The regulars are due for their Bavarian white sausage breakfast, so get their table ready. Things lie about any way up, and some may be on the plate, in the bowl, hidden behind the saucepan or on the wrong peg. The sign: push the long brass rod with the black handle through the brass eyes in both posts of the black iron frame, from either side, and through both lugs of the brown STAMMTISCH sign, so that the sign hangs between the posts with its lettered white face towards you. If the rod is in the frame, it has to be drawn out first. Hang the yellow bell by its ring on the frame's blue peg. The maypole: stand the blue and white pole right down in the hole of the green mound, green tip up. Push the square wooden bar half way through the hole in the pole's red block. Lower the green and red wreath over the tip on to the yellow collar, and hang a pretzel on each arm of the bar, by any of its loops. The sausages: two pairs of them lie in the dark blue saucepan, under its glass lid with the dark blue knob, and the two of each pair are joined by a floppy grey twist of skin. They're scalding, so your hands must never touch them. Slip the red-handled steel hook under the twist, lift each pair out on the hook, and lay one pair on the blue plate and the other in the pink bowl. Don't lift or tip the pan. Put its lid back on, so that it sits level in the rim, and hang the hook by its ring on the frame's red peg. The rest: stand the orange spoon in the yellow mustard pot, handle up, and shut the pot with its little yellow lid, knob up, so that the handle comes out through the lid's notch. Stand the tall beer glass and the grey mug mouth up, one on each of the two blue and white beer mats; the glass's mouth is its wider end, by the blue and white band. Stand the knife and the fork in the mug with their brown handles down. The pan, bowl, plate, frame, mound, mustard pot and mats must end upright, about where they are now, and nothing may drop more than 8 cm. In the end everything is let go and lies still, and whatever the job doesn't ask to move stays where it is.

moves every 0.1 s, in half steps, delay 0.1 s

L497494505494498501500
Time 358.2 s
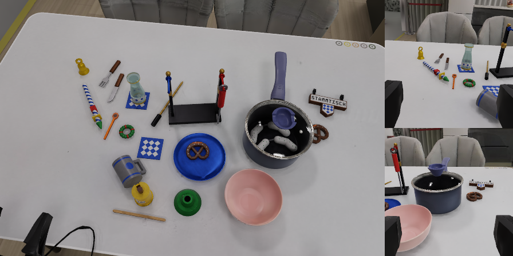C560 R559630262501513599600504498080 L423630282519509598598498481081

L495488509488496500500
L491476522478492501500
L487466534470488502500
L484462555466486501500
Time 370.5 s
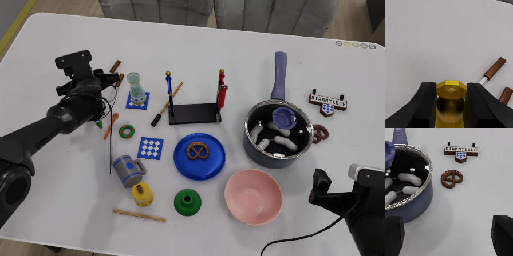C560 R574634302515557581598502481075 L428654380471555578594503533022

R530482564490506501493 L541482449499502508490
R536480578490506499500 L548482438497500508490
R526476555494506499500 L536484456499500508490
R530476554494506499500 L536488454499500508490
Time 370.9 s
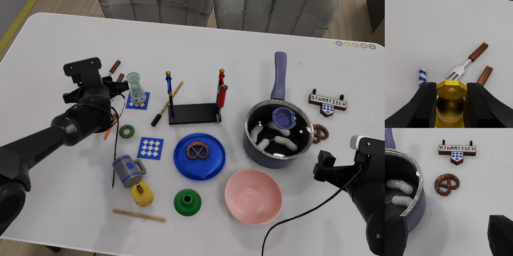C560 R579636313515564575598502478069 L436651372473555579595505530022

R535474560492506499500 L539492448499500506490
R541472573492504499500 L543494437499500508490
R530470550 L534494455499498508490
R528470551496502501492 L536494456499500508490
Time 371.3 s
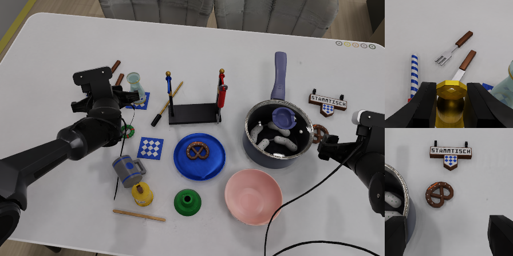C560 R584638324517570570597501476069 L444649364475555580596505526022

R529470558494502501492 L539494452499500508490
R535470572492502501500 L546494443499502508490
R525464549 L534498457499500508490
R523466547496502501500 L539500462501500508490
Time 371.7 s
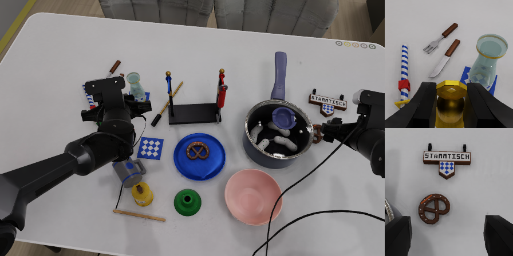C560 R589642334516575564597501475061 L453647356479555581597506522022

R524466555496502501500 L547500461501502508490
R526468567494502503500 L556498455501504508490
R519460544 L541500466501502508490
R516458538498502500500 L542500470501500508490
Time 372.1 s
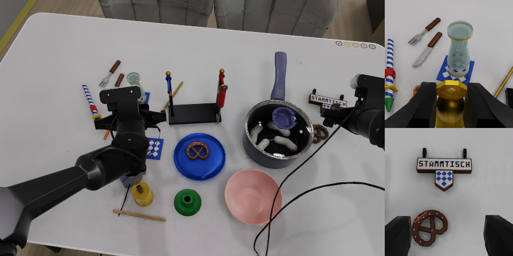C560 R593646345515579559597501474061 L463646350483555582599506516022

R516456542498502500500 L550498468503502508490
R519456550498502500500 L562494467505504507490
R513448530 L545494479505502505490
R508448525502500498500 L545490489505502505490
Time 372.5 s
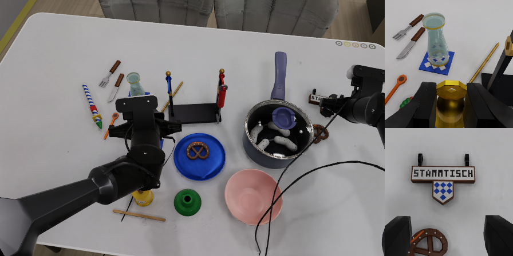C560 R595652353514583554596501474061 L473645344488554583599505511022

R506446525502500498500 L546488495505502505490
R504444526 L548488495505504505490
R500436514 L532498495503502508490
R498432510506500497500 L523498505503502508490
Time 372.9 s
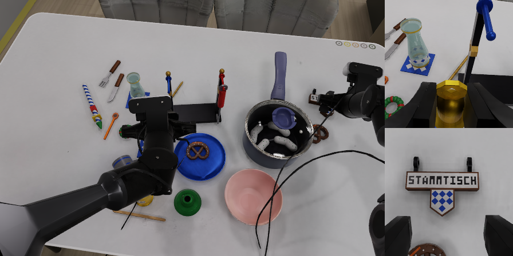C560 R596657358513585551596501474061 L481641343493552585600502507022

R498428510508500497500 L518496513503500508490
R498428510508500497500 L520494515503502508490
R495426509508500497500 L520496513503502508490
R497422505508502497500 L513504508503500508490
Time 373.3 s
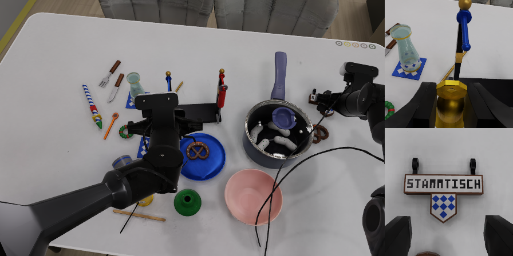C560 R596659361513586550596501474061 L484639344495551586600501505022

R496416501508500497500 L508508511501500508490
R496414501510500497500 L504508516501500508490
R498414500509500495500 L503506520501500508490
R496414501509500495500 L503508520501498508490
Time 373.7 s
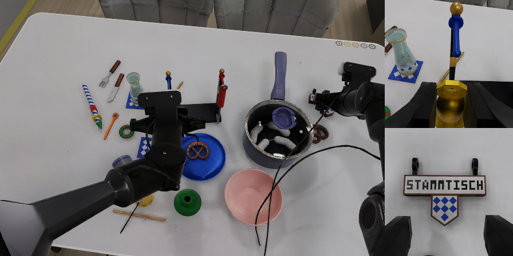C560 R596661361512586549596501473061 L486638345496551586600501504022

R496414501510500497500 L497508519501498508490
R498412498510500497500 L497510519501498508490
R497410496510500497500 L496508515501498506490
R497410496510500497500 L498508510501498506490
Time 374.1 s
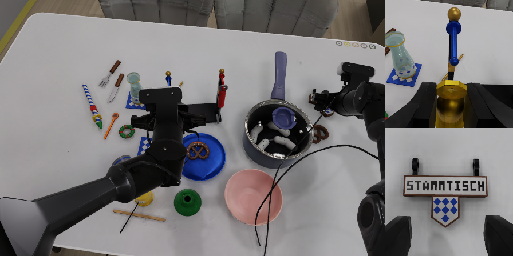C560 R596661362513586549596501474061 L486638347496551586600501504022

R497410496510500497500 L499508508501498506490
R498416498512500496500 L499508508501498508490
R500430500510500497500 L499508508501498508490
R500454502508500497500 L499508508501498508490
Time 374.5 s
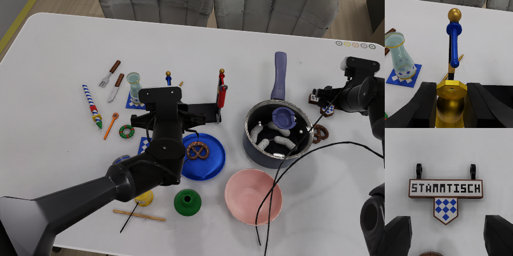C560 R596654362513585551596501474061 L486638347496551586600501504022

R500482500 L497506507501496506490
L496502503
L496500501
hold
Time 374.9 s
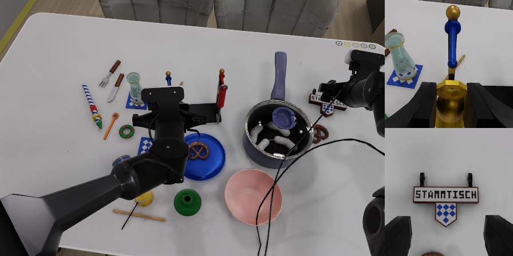C560 R596650362514584552596500474061 L486639348494550586600503505022

hold
hold
hold
hold
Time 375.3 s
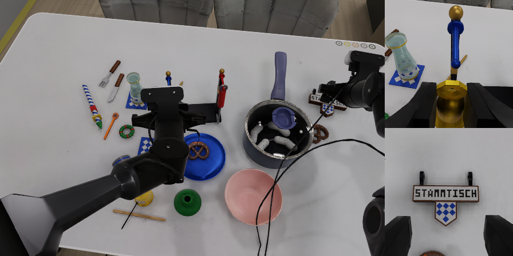C560 R596650362514584552596500474061 L485639348493550586600504505022

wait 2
L502484502504500497490
L504470501509500495490
L505472505507500495490
L503476510507500495490
L505480507505500495490
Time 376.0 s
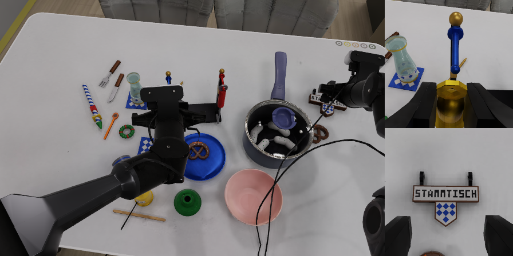C560 R596650362514584552596500474061 L486638349493549587600503506022

L503486506
L503488504
L500492502
L502492502
